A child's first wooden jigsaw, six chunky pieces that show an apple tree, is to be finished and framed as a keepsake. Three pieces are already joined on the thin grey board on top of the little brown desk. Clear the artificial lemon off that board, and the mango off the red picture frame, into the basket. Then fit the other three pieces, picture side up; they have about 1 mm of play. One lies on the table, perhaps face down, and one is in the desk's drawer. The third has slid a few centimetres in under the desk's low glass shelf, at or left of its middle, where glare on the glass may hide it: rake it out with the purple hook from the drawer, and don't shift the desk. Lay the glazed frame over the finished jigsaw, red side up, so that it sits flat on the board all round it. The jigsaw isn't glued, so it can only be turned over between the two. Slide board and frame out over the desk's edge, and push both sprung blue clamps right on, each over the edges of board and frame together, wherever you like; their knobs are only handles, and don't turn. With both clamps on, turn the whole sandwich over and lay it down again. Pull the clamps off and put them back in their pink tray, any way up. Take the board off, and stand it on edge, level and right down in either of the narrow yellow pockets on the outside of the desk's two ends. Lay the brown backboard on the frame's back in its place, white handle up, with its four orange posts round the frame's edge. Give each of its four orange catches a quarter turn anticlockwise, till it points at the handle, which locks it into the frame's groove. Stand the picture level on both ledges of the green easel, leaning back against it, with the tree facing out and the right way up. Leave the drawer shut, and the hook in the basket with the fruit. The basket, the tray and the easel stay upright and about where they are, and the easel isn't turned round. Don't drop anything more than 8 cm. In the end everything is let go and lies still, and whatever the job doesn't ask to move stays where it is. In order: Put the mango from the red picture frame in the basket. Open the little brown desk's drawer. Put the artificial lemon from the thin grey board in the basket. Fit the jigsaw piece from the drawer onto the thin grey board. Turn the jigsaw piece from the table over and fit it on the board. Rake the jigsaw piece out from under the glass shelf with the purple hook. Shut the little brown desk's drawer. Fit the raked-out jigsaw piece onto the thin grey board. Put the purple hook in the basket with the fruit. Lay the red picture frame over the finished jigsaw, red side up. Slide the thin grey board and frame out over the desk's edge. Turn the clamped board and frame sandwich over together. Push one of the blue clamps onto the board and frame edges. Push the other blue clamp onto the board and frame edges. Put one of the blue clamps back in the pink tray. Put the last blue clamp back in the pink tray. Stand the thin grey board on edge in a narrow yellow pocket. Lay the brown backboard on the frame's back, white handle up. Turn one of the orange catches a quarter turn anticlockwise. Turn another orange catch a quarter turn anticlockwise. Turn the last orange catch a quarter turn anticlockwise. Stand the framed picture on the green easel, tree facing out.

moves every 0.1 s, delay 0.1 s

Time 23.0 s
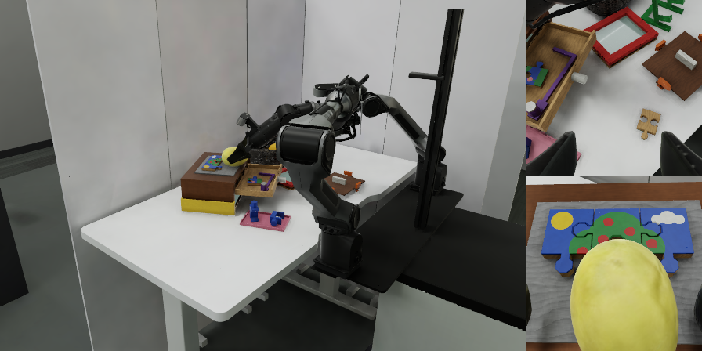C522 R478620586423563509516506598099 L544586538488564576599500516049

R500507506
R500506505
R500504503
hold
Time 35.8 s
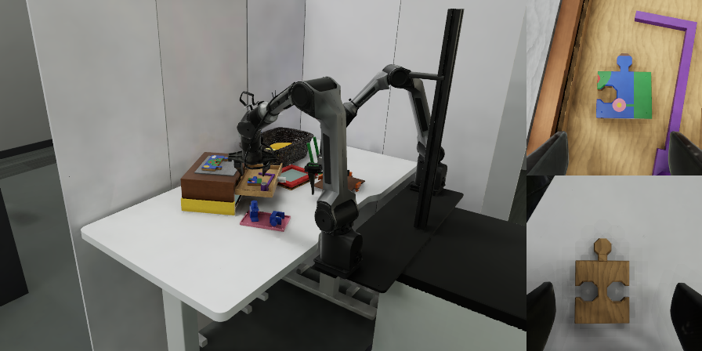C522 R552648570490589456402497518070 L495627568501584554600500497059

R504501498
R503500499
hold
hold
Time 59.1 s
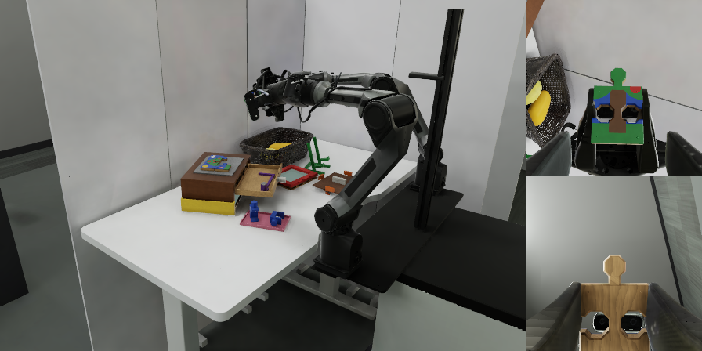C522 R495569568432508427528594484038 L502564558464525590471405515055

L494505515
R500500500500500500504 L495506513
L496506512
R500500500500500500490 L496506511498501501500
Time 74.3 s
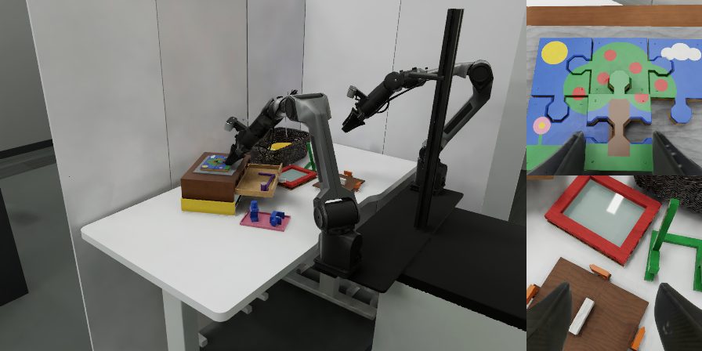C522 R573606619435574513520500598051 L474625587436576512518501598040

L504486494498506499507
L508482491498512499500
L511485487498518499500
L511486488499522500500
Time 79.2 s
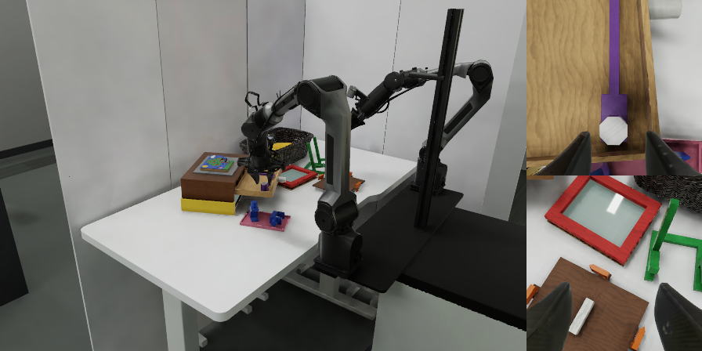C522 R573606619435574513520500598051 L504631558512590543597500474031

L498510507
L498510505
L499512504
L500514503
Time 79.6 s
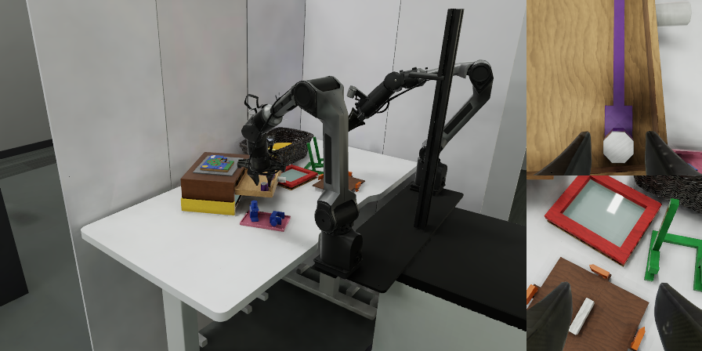C522 R573606619435574513520500598051 L504632560511590543597500475031

L501515501
L501514500
L501512500
L501509500
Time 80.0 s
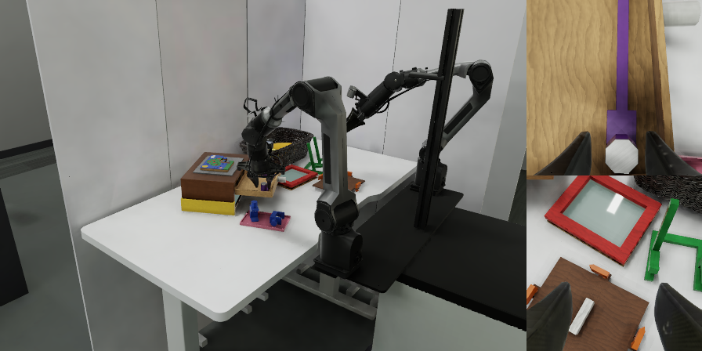C522 R573606619435574513520500598051 L504635561511589544597500476031

L501508499
L501507499
L501507499
L501507499
L501506499
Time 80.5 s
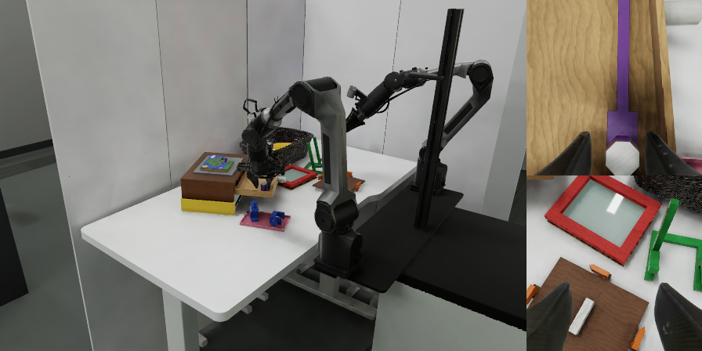C522 R573606619435574513520500598051 L504635561511589544597500476031

L501504499
L501502500
hold
hold
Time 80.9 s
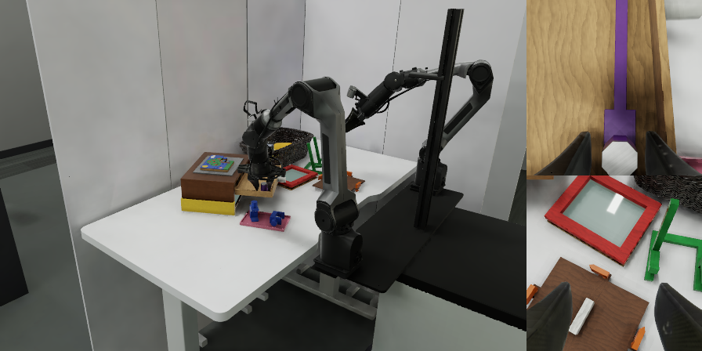C522 R573606619435574513520500598051 L504637560511590543597500476031

hold
hold
R487505507503501501461 L500500500500500500478
R474511513506502502461 L500500500500500500478
R464515519508502503475 L500500500500500500489
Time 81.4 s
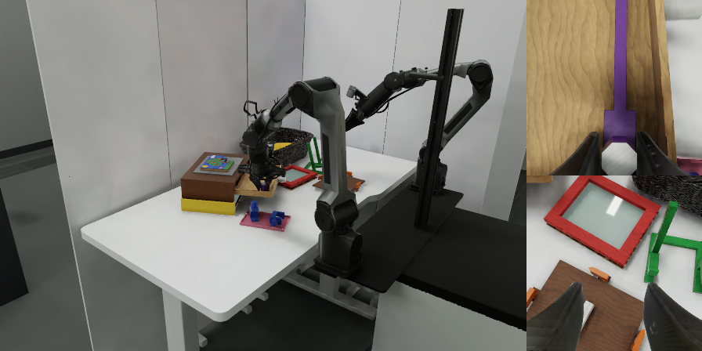C522 R571606620434573515521499598028 L504637560511590543597500476019

R474512515507501501494 L500500500500500500492
R472513510507499503500 L501487499500500500492
R466513506507497505500 L502474499500499500492
R459516506508496506500 L502463499
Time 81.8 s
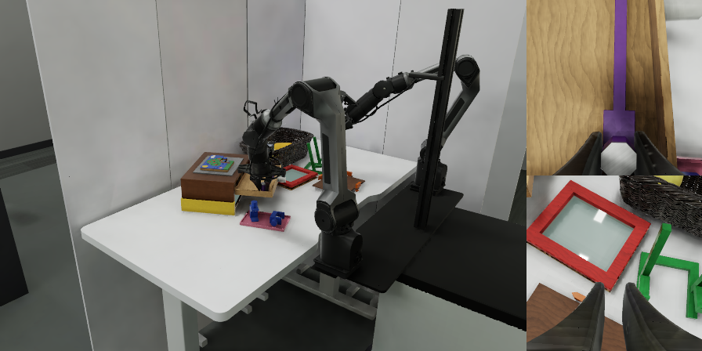C522 R562611624433571520522493597012 L504636560510590543597500476017

R458519500507494507500 L504466500500494500490
R458519494506493507500 L507475499500489500490
R458518489505491508500 L509483499500485500490
R461518483503490508500 L509489498500484500490
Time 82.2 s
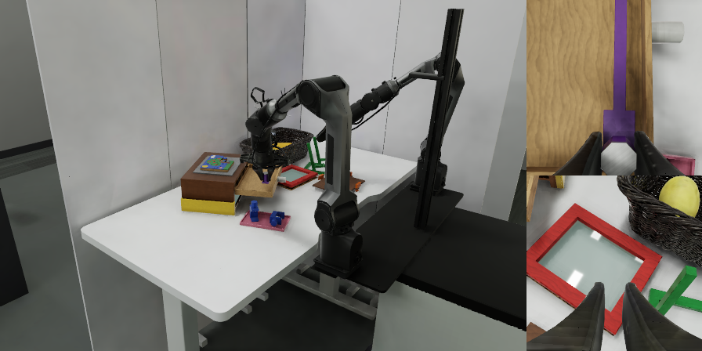C522 R550618623427566520517489598012 L506628561508590543599499483017

R463518477501488509500 L507493499501483501490
R465517473500487509500 L506494500501483502490
R469518469498486508500 L506494500501483502490
R473518466496486508500 L506494500502483502490
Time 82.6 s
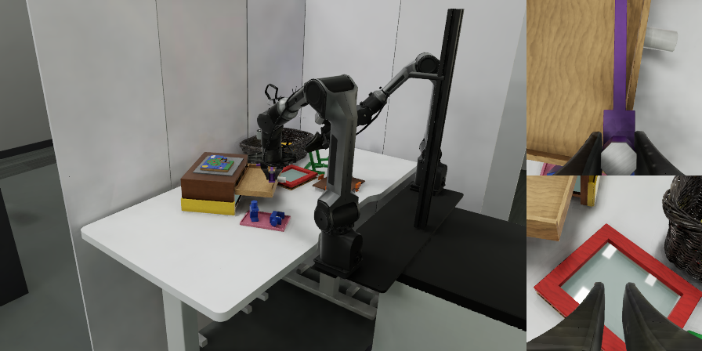C522 R541625617421560513508489599012 L510627560502590543600498498017

R475519464495486507500 L506494500502483501490
R482512474497490505500 L502493501502488502490
R486512473496490505500 L502493501502488502490
R487513469495489505500 L503493501502487502490
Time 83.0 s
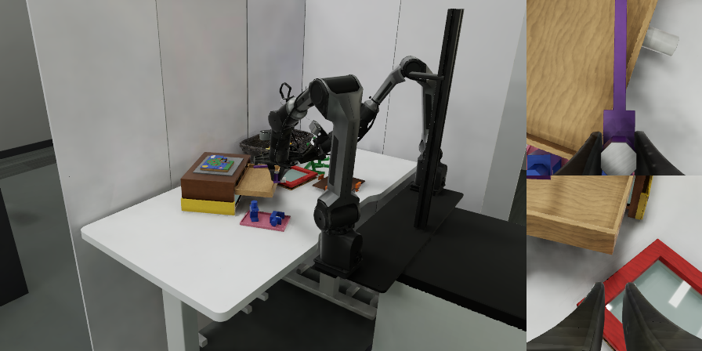C522 R533632607416555499495494600012 L513627559495591541599498516017

R487516464493487505500 L505493501502486502490
R491512472495490504500 L502493501502489502490
R494505484497494502500 L504493501502486502490
R496501493499497502500 L507494500502482501490
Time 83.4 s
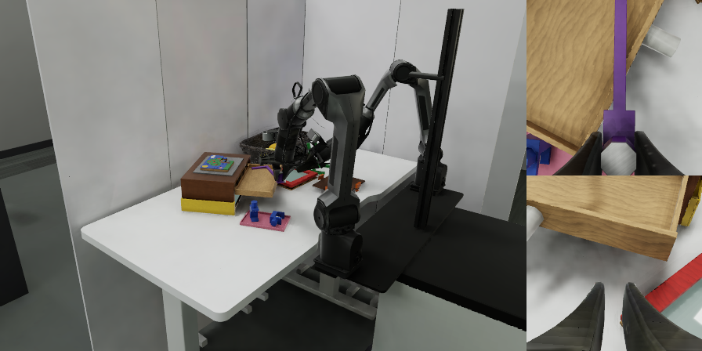C522 R531636598415551487485500599012 L516627559489591539596499529017

R496500497 L510494500502477501490
R497500498 L510494500502475501490
R497501498 L509494498502476502490
R497501498 L507494498501479502490
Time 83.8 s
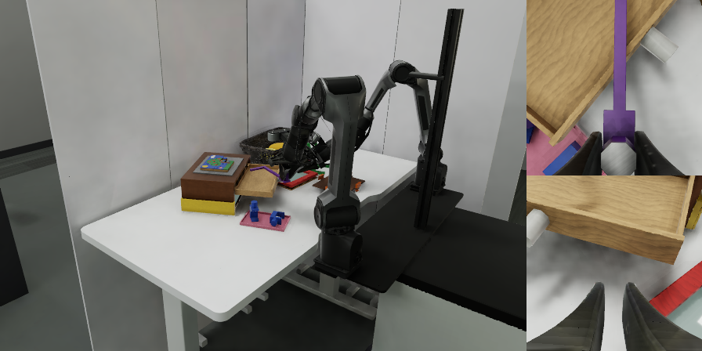C522 R530636597415550486484501599012 L520627560481591537588499547017

R498500498 L505494498501482502490
L501495499501488502490
L501495500501489502490
L501494502501489502490
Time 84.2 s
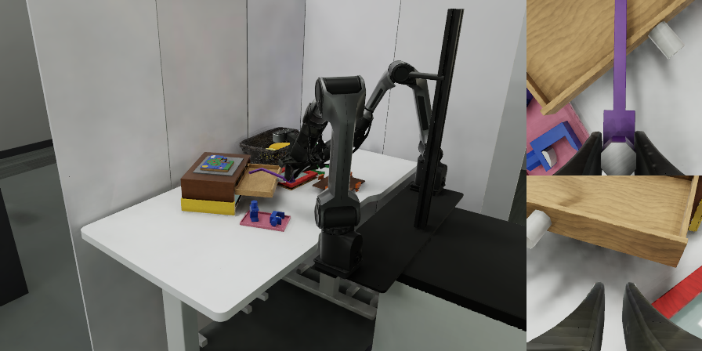C522 R530636597415550485483500599012 L523627558473591532576500565017

L503494502501487501490
L502494502501488502490
L499494501501492502490
L497494501501496502490
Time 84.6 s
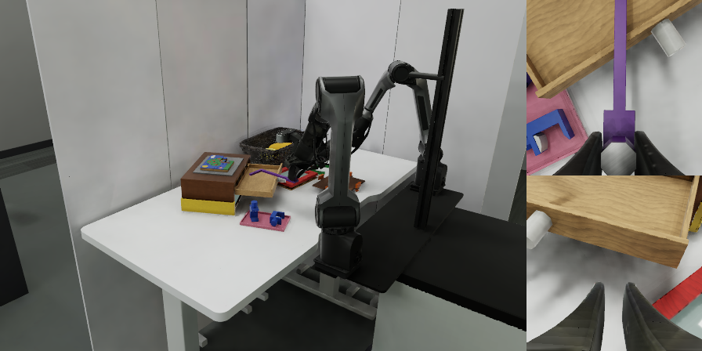C522 R530636596415550485483500599012 L526627558470591529568500573017

L495494502501498502490
L495494502
L495494503
L495494502
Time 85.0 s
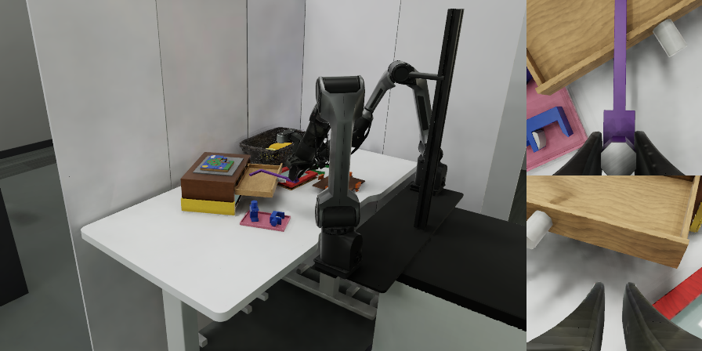C522 R530636596415550485483500599012 L526627558469591529567499574017

L496495502
L497497501
L498498500
hold
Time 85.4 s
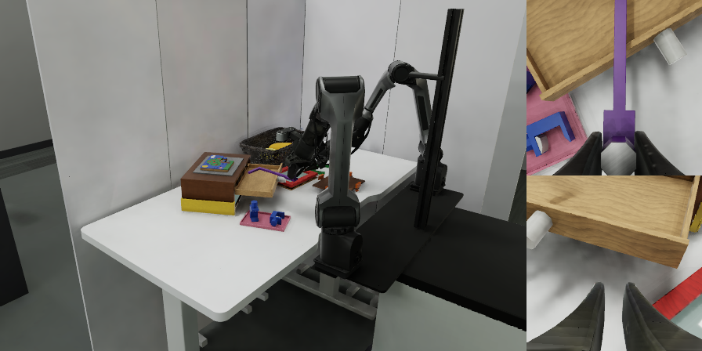C522 R530636596415550485483500599012 L525626559467590529566500575017

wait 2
R487506504
R474511508501500499500
R463510510
R459507510
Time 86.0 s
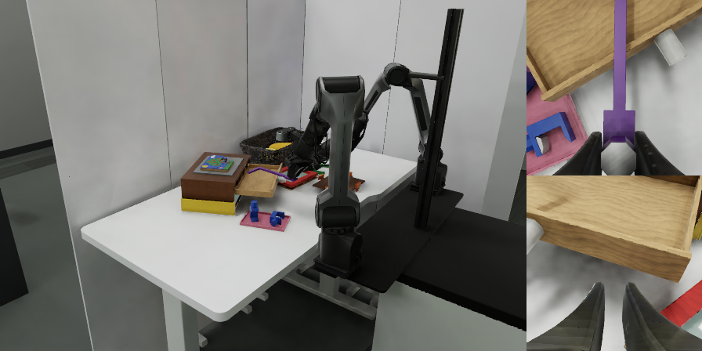C522 R524638597414549484482500598012 L525626559467590529566500575017

R473506509
R473504510
R469503511
R475503510
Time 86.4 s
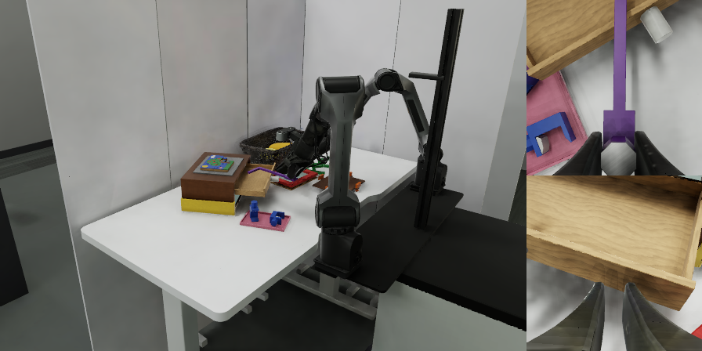C522 R513639598415549484481500598012 L525626559467590529566500575017

R473502511
R468502511
R475502511
R477501511
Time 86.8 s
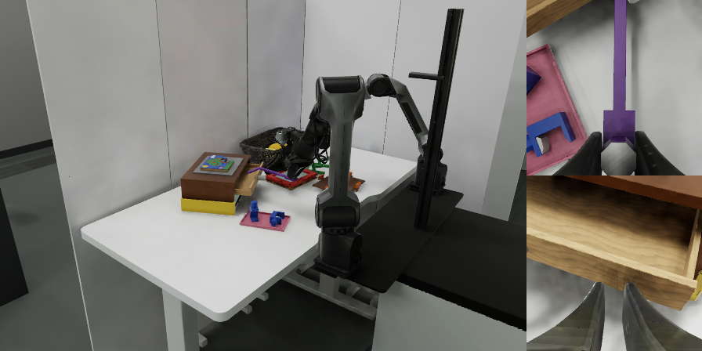C522 R503639600415550484481500598012 L525625559467590529566500575017

R476501511
R476501511
R479501510
R483501510
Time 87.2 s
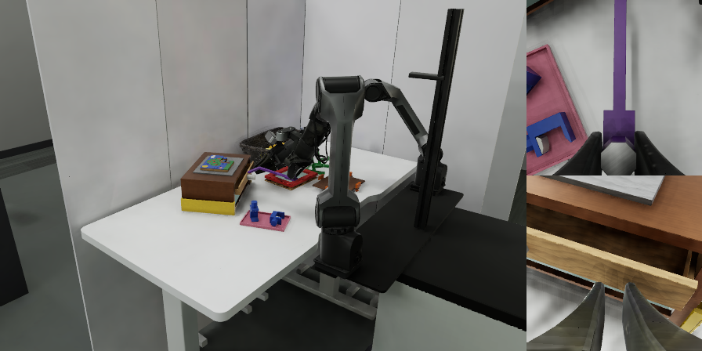C522 R495639601415550483481500598012 L525625559467590529566500575017

R484501510
R489501509
R495501508
R496501508
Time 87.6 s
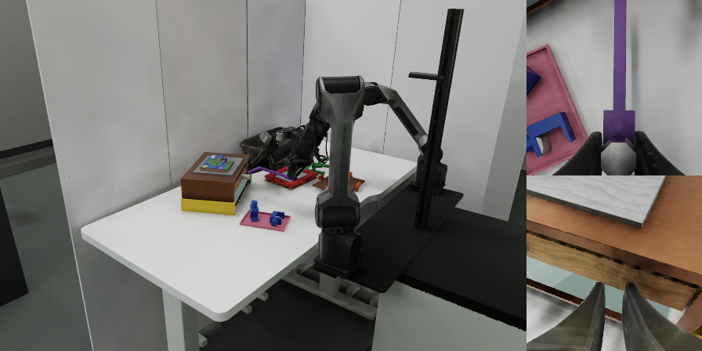C522 R491639602415551483480500598012 L525625559467590529566500575017

R496501508500503500500
R509495504
R523489500500502501500
R530486498
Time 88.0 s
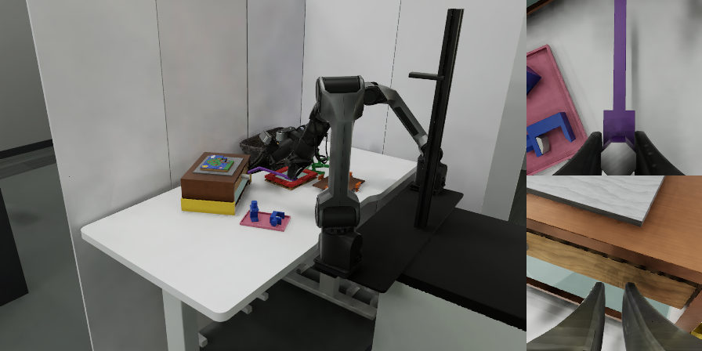C522 R492639602416551483481500598012 L525625559467590529566500575017

R537474502502503501500
R542465507503505501500
R540454521506511501500
R535448535509515500500
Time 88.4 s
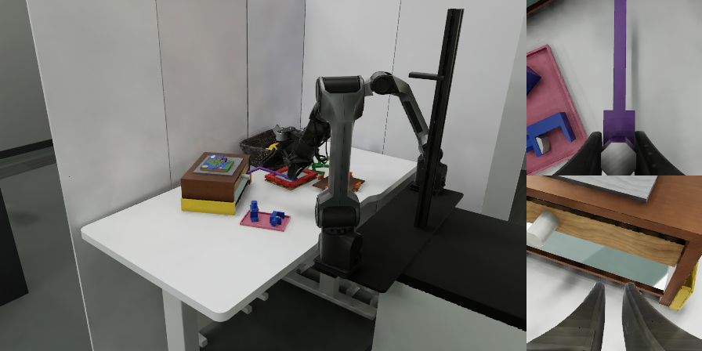C522 R504632602415551486483498599012 L525625559467590529566500575017

R535447541510518498500
R538449540509518496500
R546454535506517494500
R552457531504516492500
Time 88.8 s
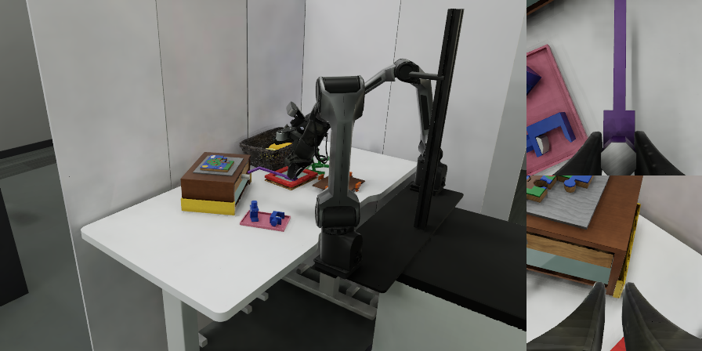C522 R514613612414551505499488599012 L525625559467590529566500575017

R559462524502514491500
R564466517500511490500
R560475508498507490500
R555483501496504490500
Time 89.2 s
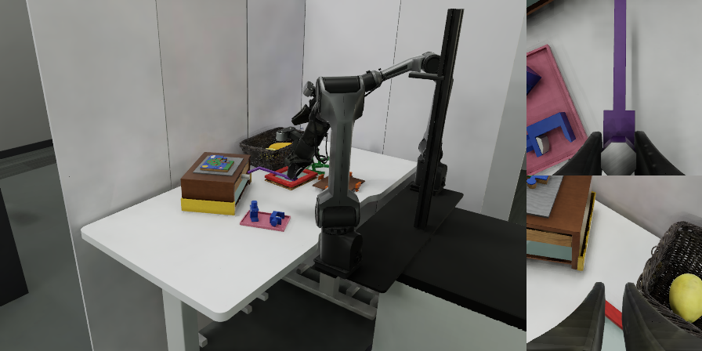C522 R531598618420556519512484598012 L525625559467590529566500575017

R550487497495503491500
R536493497496502493500
R535495494496500494500
R539495490496499494500
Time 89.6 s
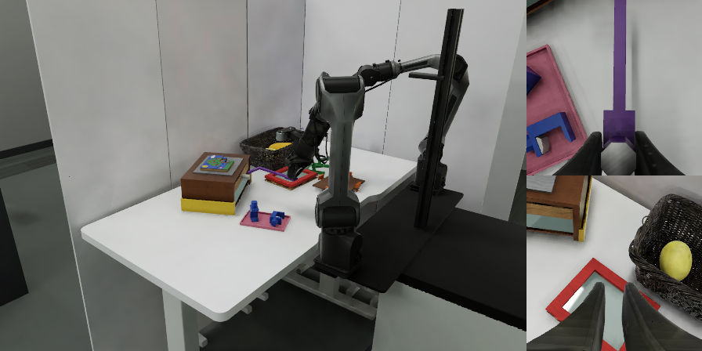C522 R544593617424562518513487598012 L525625559467590529566500575017

R545493487495498493500
R535495490495498495500
R534497486495497495500
R536498482495495495500
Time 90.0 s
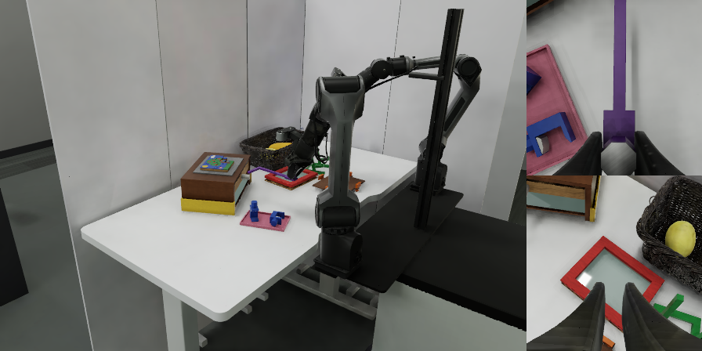C522 R555589614426566514510490599012 L525625559467590529566500575017

R540498480494494494500
R532499483495495495500
R528500484496495496500
R525501485496495497500
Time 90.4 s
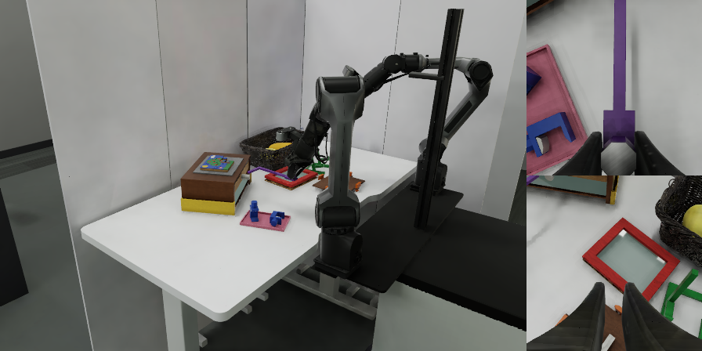C522 R565587608428569507504494600012 L525625559467590529566500575017

R523501486496495497500
R520502487497496497500
R518502489497497497500
R515502491498497498500
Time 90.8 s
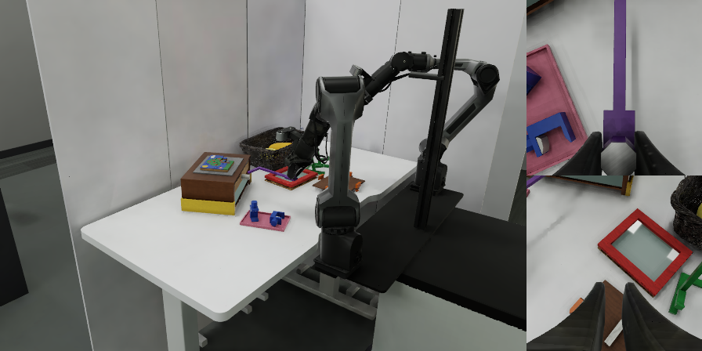C522 R570586605429570502500497600012 L525625559467590529566500575017

R514502491497497498500
R513503491498497498500
R513503491498497498500
R512503492498497498500
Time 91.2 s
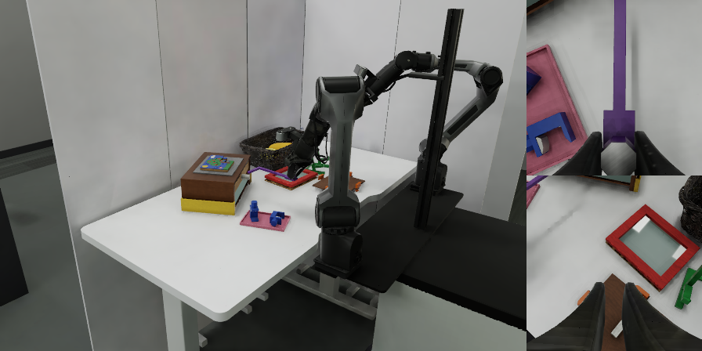C522 R573585603429570499497498600012 L525625559467590529566500575017

R510503493498497498500
R508503495498498498500
R506503497
R505503498
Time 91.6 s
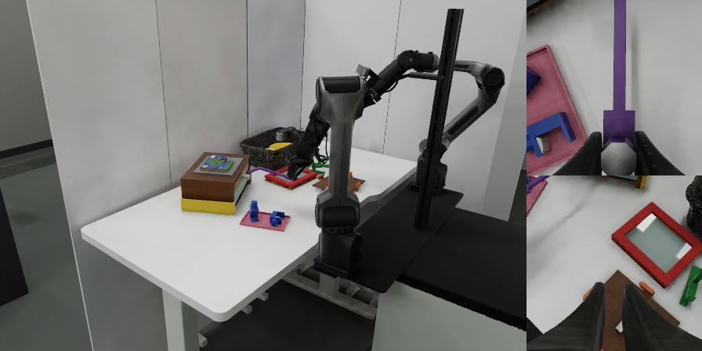C522 R575585601429571497495499600012 L525625559467590529566500575017

R505503498
R505503498
R504503498
R502502499
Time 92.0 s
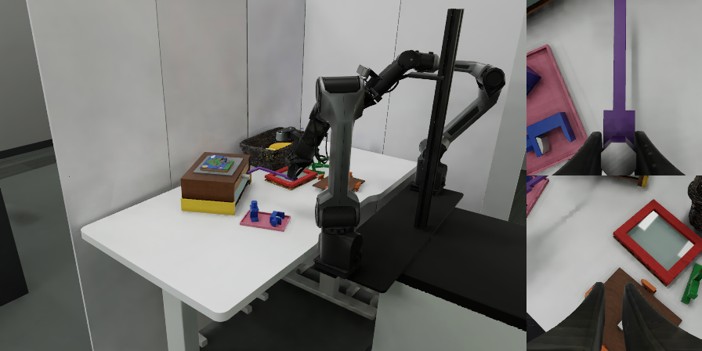C522 R576586601430571497495500600012 L525625559467590529566500575017

hold
hold
hold
R494504502500501505500
R489507504500502508500
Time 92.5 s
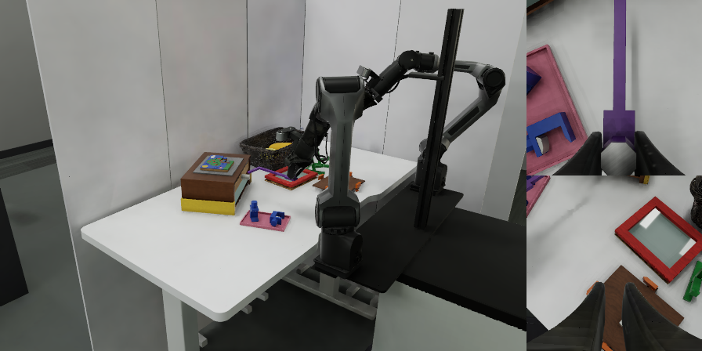C522 R576586601430572496495500600012 L525625559467590529566500575017

R484508506500503511500
R487502505501503509500
R488500505501502508500
R490500504500502507500
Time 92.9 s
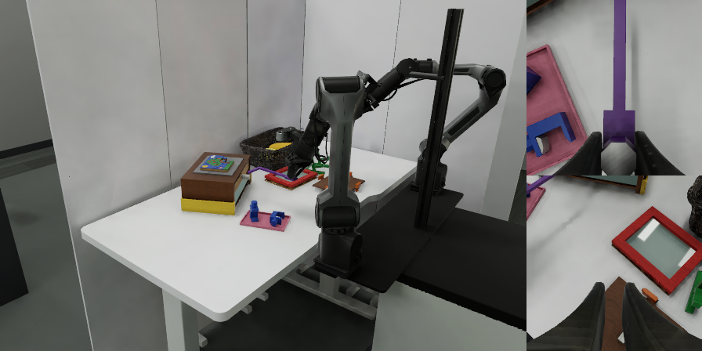C522 R573590602425567497497500600012 L525625559467590529566500575017

R490502504500502507500
R490502504500502507500
R490502505501502507500
R489502505501502506500
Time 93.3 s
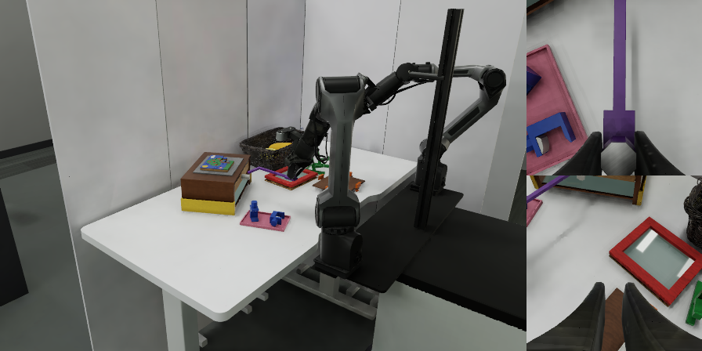C522 R571591602422562498498501600012 L525625559467590529566500575017

R491501504500502505500
R493500503500501503500
R495500502
R496500502
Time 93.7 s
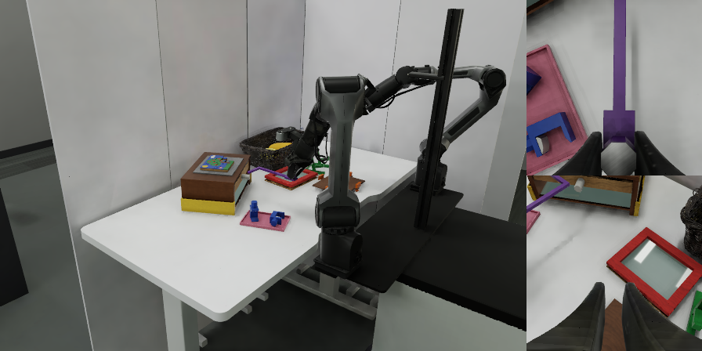C522 R569591603419558499499500600012 L525625559467590529566500575017

R497500502
R497500503
R497500502
R498500501
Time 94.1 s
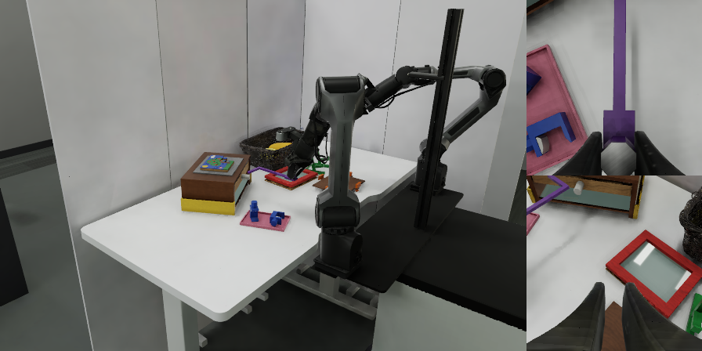C522 R569591603418557499499500600012 L525625559467590529566500575017

hold
hold
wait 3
L503507513500494500490
L505514526500488500490
